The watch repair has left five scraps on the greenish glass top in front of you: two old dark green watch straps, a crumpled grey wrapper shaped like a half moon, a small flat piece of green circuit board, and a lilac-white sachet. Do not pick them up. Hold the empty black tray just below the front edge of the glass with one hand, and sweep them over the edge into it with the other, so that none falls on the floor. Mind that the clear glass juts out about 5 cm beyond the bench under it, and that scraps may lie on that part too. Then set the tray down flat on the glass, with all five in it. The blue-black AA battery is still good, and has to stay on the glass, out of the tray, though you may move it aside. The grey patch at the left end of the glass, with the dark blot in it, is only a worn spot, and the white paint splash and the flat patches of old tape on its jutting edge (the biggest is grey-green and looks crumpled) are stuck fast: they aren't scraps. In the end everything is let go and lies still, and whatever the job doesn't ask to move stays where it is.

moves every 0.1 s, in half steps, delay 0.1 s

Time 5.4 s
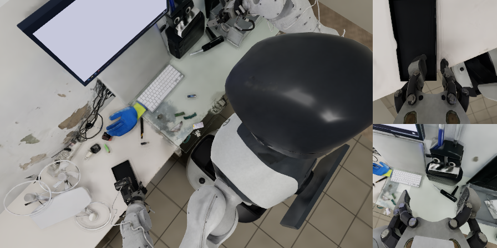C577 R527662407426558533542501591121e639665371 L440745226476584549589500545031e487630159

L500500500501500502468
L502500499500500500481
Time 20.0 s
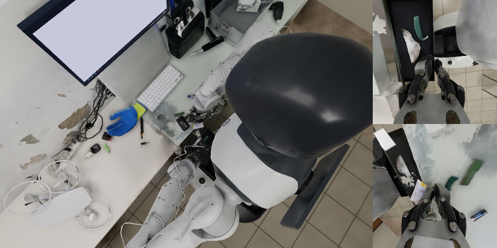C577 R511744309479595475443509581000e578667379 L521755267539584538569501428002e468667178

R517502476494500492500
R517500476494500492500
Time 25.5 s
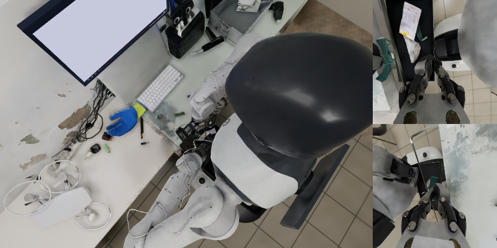C577 R516744291496592460442530576000e571675373 L528755275537584541566508425002e467676185

R526502466479492478500 L504500499
R527504467475498476500 L504500499
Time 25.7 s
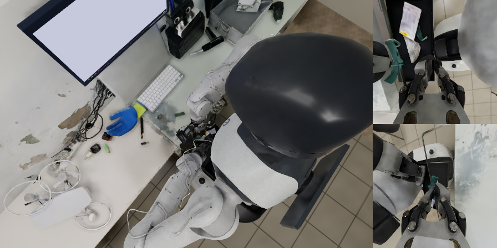C577 R519744288505589454441540570000e569677372 L528755275537584541566508425002e467676185

R513492484484500487500 L504500499
R497480500 L504500499
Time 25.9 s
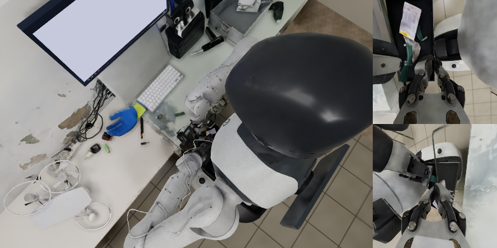C577 R521744285512584447443549566000e570679371 L528755275537584541566508425002e467676185

R470468530508502506500
R448464553513504513500
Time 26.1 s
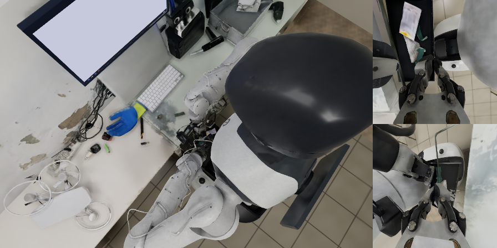C577 R520742285512584447444550566000e570678371 L529755275537584541565508425002e467676185

R427476578523508525500 L500500500
R420490594532512533500 L499500498
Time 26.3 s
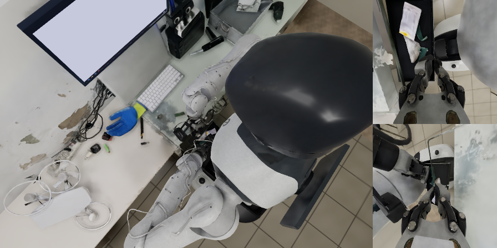C577 R515739291506587452442542570000e569675373 L529755275537584541565508425002e467676185

R422494597535512536500e507456518 L496500495
R425496595534510535500 L494500492
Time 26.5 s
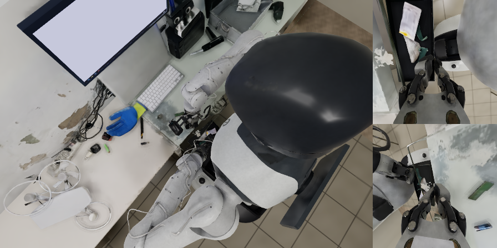C577 R506738301492592462441526576000e570671374 L529755275537583541566508425002e467676185

R427502594523506522500 L492500491
R427508591515504511500 L494500492
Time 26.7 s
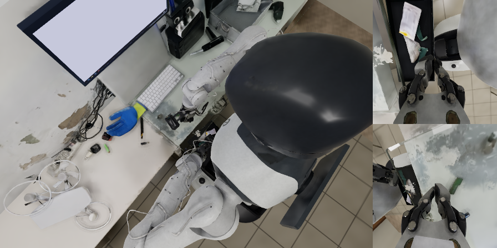C577 R498737310481594472441512580000e570667376 L528755275537583541566508425002e467675185

R437512580509504505500 L495500494
R453510556 L495500494
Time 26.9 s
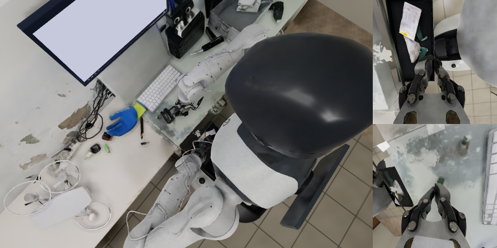C577 R491738319478595477442506581000e570666376 L528755274537583541566508425002e468675184

R476506527 L497500497
R490502510e500508497
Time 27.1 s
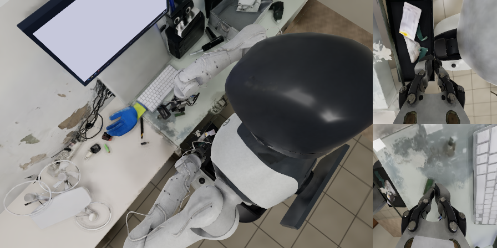C577 R487739324477595478442505581000e569666375 L527755274537583541566508425002e468674184

Re502508499
hold
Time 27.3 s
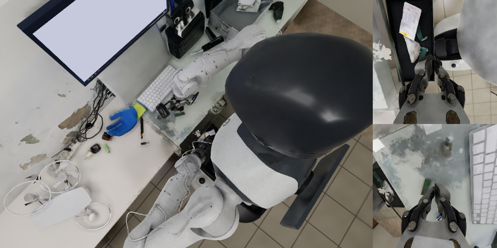C577 R487739324477595478442505581000e569666375 L527755274537583541566508425002e468674184

hold
hold
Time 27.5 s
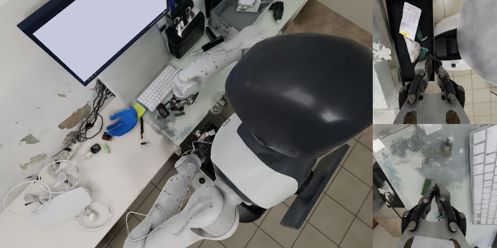C577 R487739324477595478442505581000e569667375 L527755274537583541566508425002e468674184

R500516500
R501534502
R506532498
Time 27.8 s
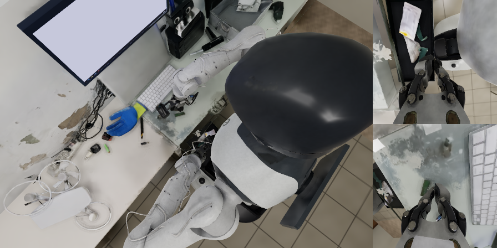C577 R486741324477595478442505581000e569667375 L527755274537583541566508425002e468674184

R506522495
R509508485
